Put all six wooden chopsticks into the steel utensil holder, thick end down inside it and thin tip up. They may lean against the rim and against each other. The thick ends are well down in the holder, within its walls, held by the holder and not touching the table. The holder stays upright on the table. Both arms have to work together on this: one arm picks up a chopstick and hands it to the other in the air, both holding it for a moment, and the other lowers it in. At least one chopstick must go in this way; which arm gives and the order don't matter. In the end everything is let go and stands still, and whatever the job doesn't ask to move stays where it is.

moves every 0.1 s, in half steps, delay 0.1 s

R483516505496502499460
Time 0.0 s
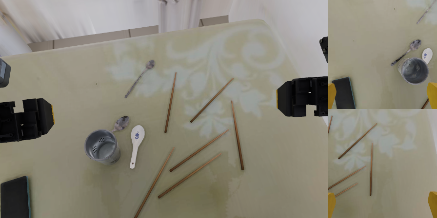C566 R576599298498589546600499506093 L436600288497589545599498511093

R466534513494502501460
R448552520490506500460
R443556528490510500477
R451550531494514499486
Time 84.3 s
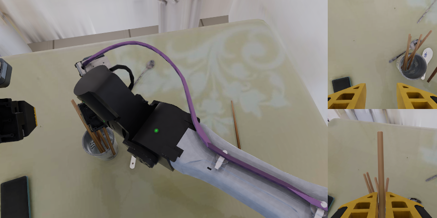C566 R465612306438556555576524561004 L437600288497590544599498511028

R468394483540484526497
R474396484535486526497
R478400484533488525497
R480406485531488523497
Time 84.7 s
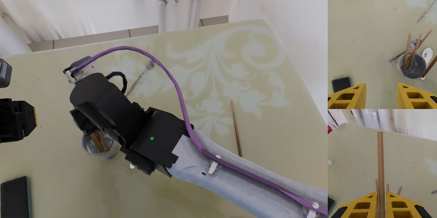C566 R461611305434549556571520567004 L437600288497590544599498511028

R478410483529488523497
R479410481529488523497
R477412480527488522497
R480416483525488522497
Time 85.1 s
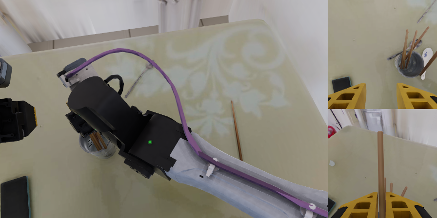C566 R459610304431546556569517571004 L437600288497590544599498511028

R486416486523490522497
R490420488519492521497
R492424489517494521497
R494424489517494519497
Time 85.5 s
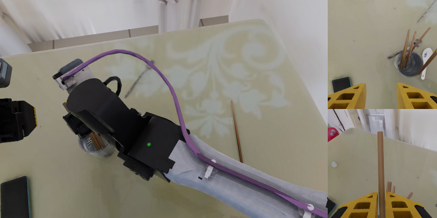C566 R458609304429543556567516572004 L437600288497590544599498511028

R494426487517494519497
R496430487515494519497
R498438490512496516497
R501452494508498511497
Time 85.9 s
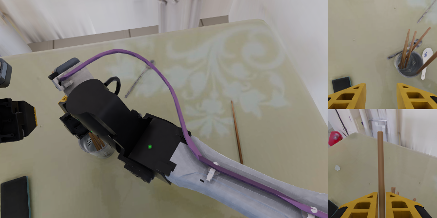C566 R457603302426536556565516575004 L437600288497590544599498511028

R502472498505500507497
R500494500
hold
R500506500
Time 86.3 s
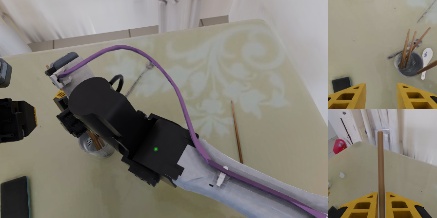C566 R457599302424532557564516575004 L437600288497590544599498511028

R500506500
R500506500
R500506502
R500506502
R500506502
R500504502
R500504502
R500506502
R500506502
R500504502
R500504502
R500504502
R500504502
R493512505
R489520508
R484544510
R480568513
R482594509
R487610506
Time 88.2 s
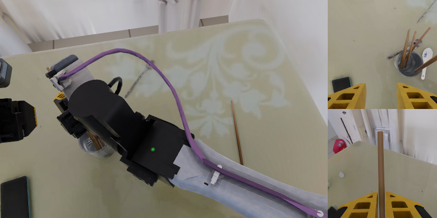C566 R456605303425533557564516575004 L437600288497590544599498511028

R490596502
R490578502
R490560502503500509497
R490556500503500509497
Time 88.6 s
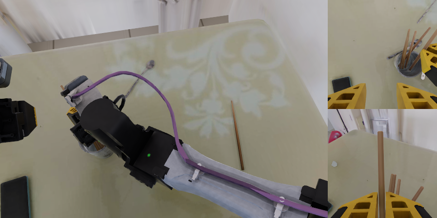C566 R456620302426536556564515575004 L437600288497590544599498511028

R492552501503500507497
R492540501
R492534501
R494530499
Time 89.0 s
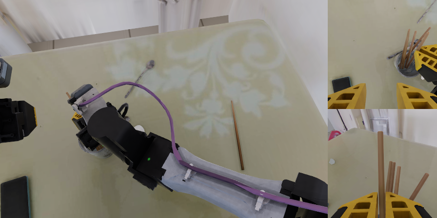C566 R456625302425534556564516575004 L437600288497590544599498511028

R494534499
R496540497
R496540499
R496540497
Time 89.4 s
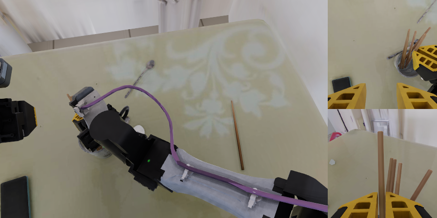C566 R456628302424533556564516576004 L437600288497590544599498511028

R496538499
R496534499
R498528500
R498524498498502500528
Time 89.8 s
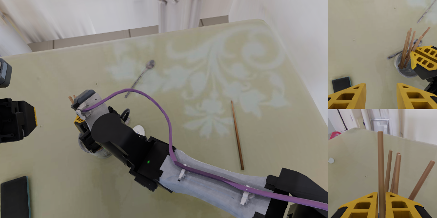C566 R455630302424533556563516576007 L437600288497590544599498511028

R498522498498502500528
R498522498498502500520
R500522500
R502520502
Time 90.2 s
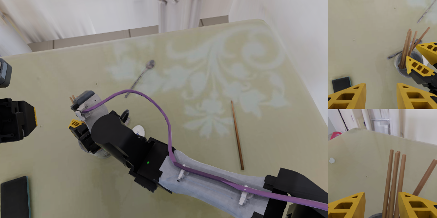C566 R455630302424533556563516576030 L437600288497590544599498511028

R502516502
R502506502
hold
hold
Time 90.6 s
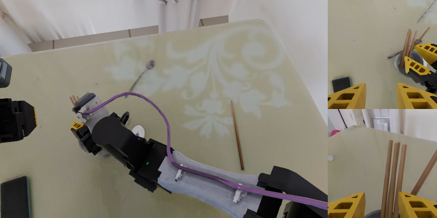C566 R455633302424534556563516576030 L437600288497590544599498511028

hold
hold
hold
R522496487
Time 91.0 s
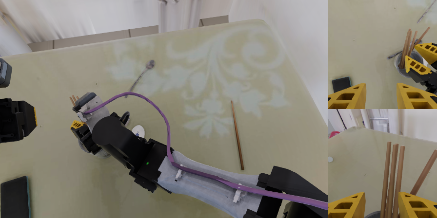C566 R455632302425533557564517575030 L437600288497590544599498511028

R542490476498500498500
R569486474493504495500
R584458481490506498500
R578448490490508498500
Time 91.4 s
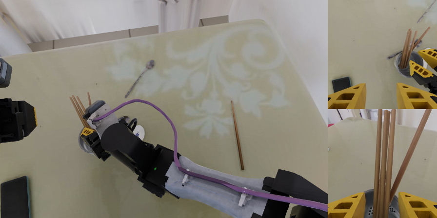C566 R462636298426538556565517574030 L437600288497590544599498511028

R587472503483510493500
R595502513476512484500
R603526514469512479500
R606528508467512477500
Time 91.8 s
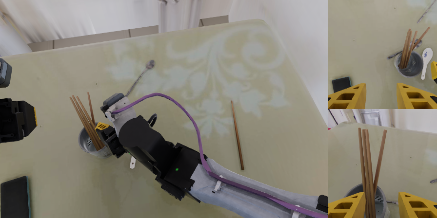C566 R475632301433543560572519567030 L437600288497590544599498511028

R603524502465508478500
R602524497463508480500
R602524495463508480500
R600522493463508480500
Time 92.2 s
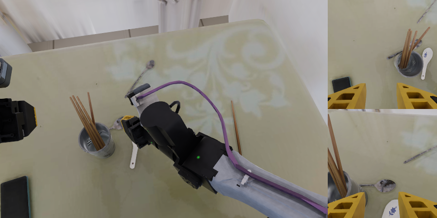C566 R490636305443558559580521557030 L437600288497590544599498511028

R598516493462506482500
R567502488471502490500
R564492490475502492500
R566486492475502492500
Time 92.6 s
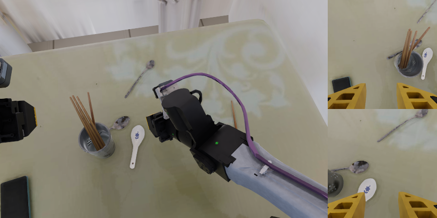C566 R503643306454571553586521547030 L437600288497590544599498511028

R579484498473504492500
R561478497481502493500
R560482491479498493500
R563490487477498490500
